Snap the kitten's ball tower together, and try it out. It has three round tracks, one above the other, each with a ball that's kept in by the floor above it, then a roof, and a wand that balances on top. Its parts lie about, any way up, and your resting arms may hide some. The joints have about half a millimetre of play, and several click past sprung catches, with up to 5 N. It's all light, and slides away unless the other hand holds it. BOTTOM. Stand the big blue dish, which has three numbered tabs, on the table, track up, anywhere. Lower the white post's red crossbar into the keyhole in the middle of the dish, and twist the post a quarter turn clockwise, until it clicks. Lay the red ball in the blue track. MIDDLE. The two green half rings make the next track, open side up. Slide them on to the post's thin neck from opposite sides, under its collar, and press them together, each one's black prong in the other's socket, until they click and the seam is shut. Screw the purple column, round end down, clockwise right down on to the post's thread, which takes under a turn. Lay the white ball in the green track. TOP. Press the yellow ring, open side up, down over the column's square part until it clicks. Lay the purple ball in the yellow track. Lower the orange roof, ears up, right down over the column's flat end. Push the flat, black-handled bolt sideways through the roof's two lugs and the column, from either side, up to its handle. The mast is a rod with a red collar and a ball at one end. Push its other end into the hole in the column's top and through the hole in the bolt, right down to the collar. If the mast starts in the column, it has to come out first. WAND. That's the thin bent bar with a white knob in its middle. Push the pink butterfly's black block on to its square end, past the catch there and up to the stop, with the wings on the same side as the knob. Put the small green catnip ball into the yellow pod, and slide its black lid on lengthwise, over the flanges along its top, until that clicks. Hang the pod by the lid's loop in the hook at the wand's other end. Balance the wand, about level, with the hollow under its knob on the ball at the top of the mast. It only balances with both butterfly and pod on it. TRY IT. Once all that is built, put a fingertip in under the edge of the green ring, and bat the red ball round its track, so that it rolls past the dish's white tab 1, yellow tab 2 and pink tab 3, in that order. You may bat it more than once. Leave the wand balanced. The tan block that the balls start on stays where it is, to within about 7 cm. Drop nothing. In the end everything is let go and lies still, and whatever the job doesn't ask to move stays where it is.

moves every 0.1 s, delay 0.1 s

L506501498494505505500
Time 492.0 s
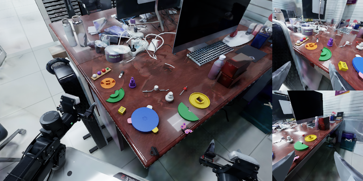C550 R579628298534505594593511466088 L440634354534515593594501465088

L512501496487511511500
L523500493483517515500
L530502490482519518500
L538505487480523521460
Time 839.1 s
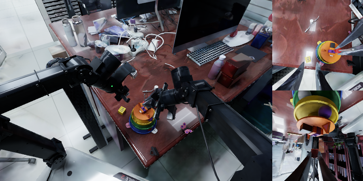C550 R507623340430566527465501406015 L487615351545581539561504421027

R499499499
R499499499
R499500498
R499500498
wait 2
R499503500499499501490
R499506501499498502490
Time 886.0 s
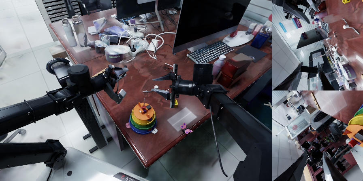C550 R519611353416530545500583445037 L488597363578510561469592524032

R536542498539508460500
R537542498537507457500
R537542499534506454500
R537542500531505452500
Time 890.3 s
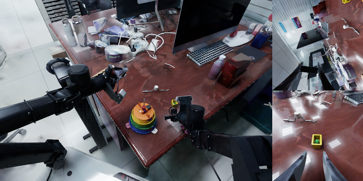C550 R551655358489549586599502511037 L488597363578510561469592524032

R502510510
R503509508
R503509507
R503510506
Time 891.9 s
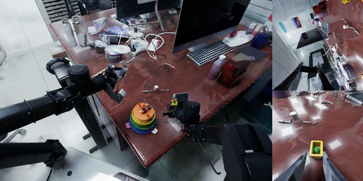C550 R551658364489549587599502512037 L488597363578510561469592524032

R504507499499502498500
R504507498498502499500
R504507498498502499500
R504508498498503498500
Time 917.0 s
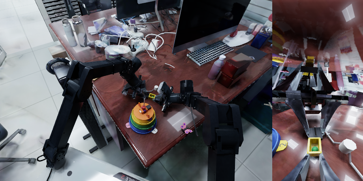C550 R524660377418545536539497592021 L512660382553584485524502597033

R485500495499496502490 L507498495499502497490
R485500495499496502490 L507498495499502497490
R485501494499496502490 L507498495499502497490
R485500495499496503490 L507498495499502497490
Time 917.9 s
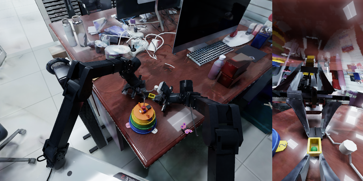C550 R523660377418545536539497592021 L512659381555581481531501595033

R486500495499496503490 L497489496497507495490
R487500495499496503490 L498494496498503497490
R489500495499496503490 L499497497
R489500495500497503490 L500497497
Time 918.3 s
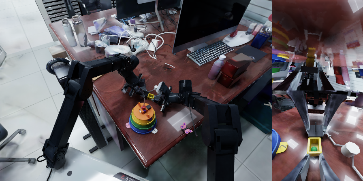C550 R523660377418546535538498592021 L511657381557578477536501593033

R489500495500497503490 L500497497
R489500496499497502490 L499497498
R489501495499497502490 L499497498
R489501495499497502490 L499497498
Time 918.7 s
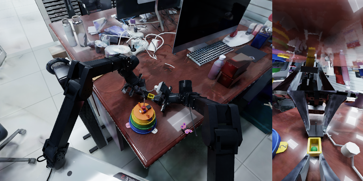C550 R523660377418545535538497592021 L511657381558578477536501593033

R489500496499497502490 L500497498
R489501496499497502490 L500497498
R489500495499497502490 L499497498
R489500495499497502490 L499497498
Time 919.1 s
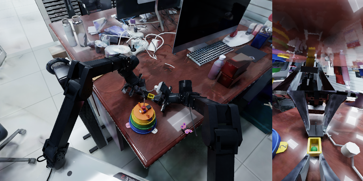C550 R523660377418545535538497592021 L511657381558578476536501593033

R489500496499497502490 L500497498
R489501495499497502490 L500497498
R489501495499497502490 L499497498
R489500496499497502490 L499497498
R489500496499497502490 L500497498
R489501495499497502490 L500497498
R489501495499497502490 L499497497
R489500496499497502490 L499497498
R489500495499497502490 L500497498
R489501495499497502490 L500497498
R489501495499497502490 L499497498
R489500495499497502490 L500497498
R489500496499497502490 L500497498
R489501495499497502490 L497497497499499502490
R489501495499497502490 L495497496499497504490
R489500496499497502490 L495497496499497503490
R490500496499497502490 L495497498500498503490
R492500496499497502490 L496497501
R494500497499498502490 L495496502
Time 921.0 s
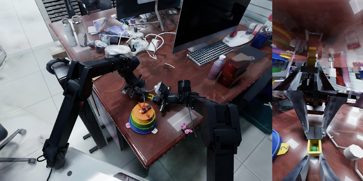C550 R521660377418545534537498593021 L511657379556579476535504594033

R494501497499498502490 L495496503
R494501497499498502490 L495496503
R494500497500498502490 L495496502
R494500497 L495496502
R494500497 L495497503
R494500497499498502490 L495496503
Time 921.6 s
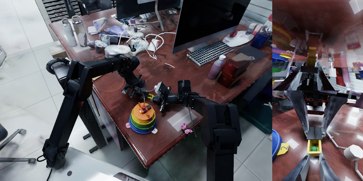C550 R521660377417545534537497593021 L511657379556579476535504594033

R494500497499498502490 L495496503
R494500497499498502490 L495496503
R494501497499498502490 L495496503
R494500497499498502490 L495496503
R495500498 L496497503
R496501498 L498497502
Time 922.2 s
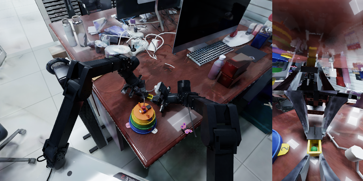C550 R520660376417545534537498593021 L511657379555580476535504594033

R497501498 L499497502
R497500498 L499497503
R497500498 L499497502
R497500498 L500497502
R497501498 L500497502
R497500498 L500497502
R497500499 L500497502
R497500499 L500497502
R498501498 L500498502
R498500498 L497499502501499499490
R498500499 L495500502501498499490
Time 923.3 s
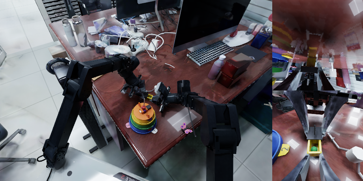C550 R520660376417544533536498593021 L510657379555580476535504594033

R498501499 L493501502501497500490
L494501503501497500490
L496501502
L499501502
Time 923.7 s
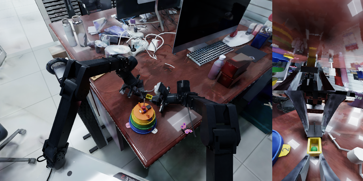C550 R520660376416544533536499593021 L508656380556580479532503595033

L499503501
L499504500
L499504500
L499504500
L499504500
L499504500
L499504500
L499504500
L499503500
L499503500
L499503500
L499502500
L499502500
L499503500
L499503500
L499502500
L499502500
L499502500
L499502500
L499502500
L499502500
L499502500
L499502500
L499504498
L500505496499499502490
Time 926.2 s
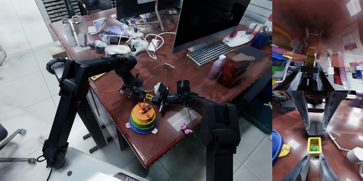C550 R520660376416544533536499593021 L508656380556580479531503595033

L502503496499499501490
L505500498499500499490
L505500498
L507500498500500497490
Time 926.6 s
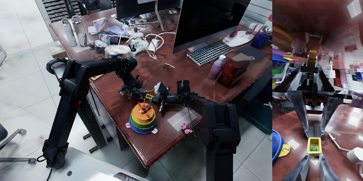C550 R520660376416544533536499593021 L508658379555580479530504595033

L509499497500500497490
L511498497500501497490
L513496496500501497490
L515496495500501497490
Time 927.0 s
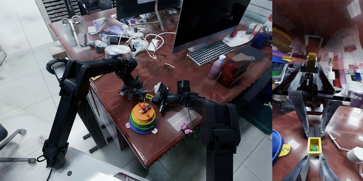C550 R520660376416544533536499593021 L508658379555581479529505596033

L517496494500502497490
R498500500 L519496493500502497490
R496500499 L518496492499502496490
R495500499 L519496491499503496490
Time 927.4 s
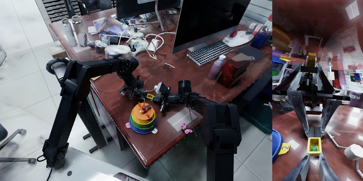C550 R521660376416544533537499593021 L510658379554582481527504596033

R494500499 L521496490499503495490
R493500498 L521496489499503495490
R493500498 L523495488499504494490
R492500499 L525495487499504493490
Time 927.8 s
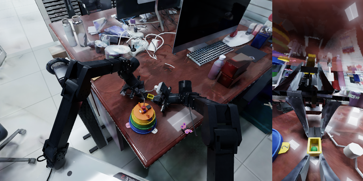C550 R522660376417544534537499593021 L510659380553583481526505596033

R492500498 L525494487499504493490
R491500498 L527494486498505493490
R490500498 L529494484498505492490
R489500498 L528494484498505492490
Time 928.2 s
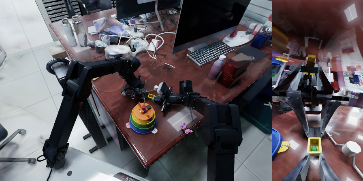C550 R523660377417544534538499593021 L511659380553583482525505597033

R488500497 L530494483498505491490
R488500497 L532493481498506490490
R487500497 L532493481498506490490
R486500497 L500500500500500500490
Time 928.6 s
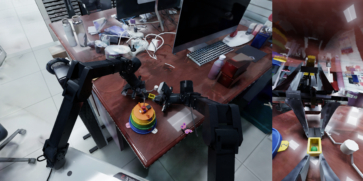C550 R524660377417544535538499592021 L512659380553583483524504597033

R485500497 L500500500
R485500497 L502500498
R488500496 L505499497
R489500496 L507498497
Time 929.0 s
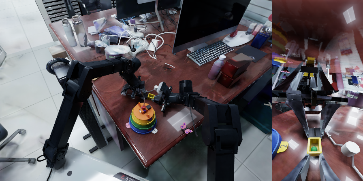C550 R523660377417544535538498593021 L511660381551584484523505597033

R489500496 L507498497
R489500496 L505494497500505495490
R489500496 L502490498500508493490
R489500496 L501486499499510491490
R492500497 L501484499499510490490
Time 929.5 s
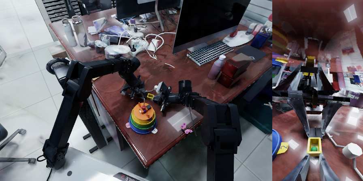C550 R521660377417544534537498593021 L510658381553582481529503596033

R494500497 L502489497499507493490
R496500498 L502494496499504496490
R497500498 L503497497499502498490
R497500498 L503498497
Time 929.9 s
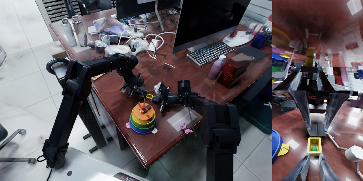C550 R521660376417544533536498593021 L510656381556580478534502594033

R497500498 L503498497
R497500498 L503498498
R497500498 L503498497
R497500498 L503498497
R496500498 L503498498
R497500498 L503497498
R497500498 L503497497
R497500498 L503498497
R497500498 L503497498
R497500498 L503497498
R496500498 L503498497
R497500498 L503497497
R497500498 L503497498
R497500498 L503498498
R497500498 L503498497
R497500498 L503497497
R497500498 L503497498
R497500498 L503498497
R497500498 L503498497
R497500498 L503497498
R496500498 L503497498
R497500498 L501497495500501499490
R497500498 L498497493499500500490
R497500498 L498497494
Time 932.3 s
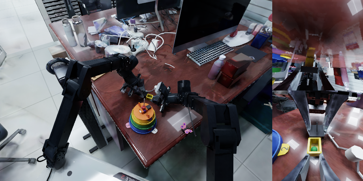C550 R521660376417544533536498593021 L509657380555580477534504594033

R497500498 L500495497
R497500498 L501496499
R497500498 L501495500
R497500498 L502495500
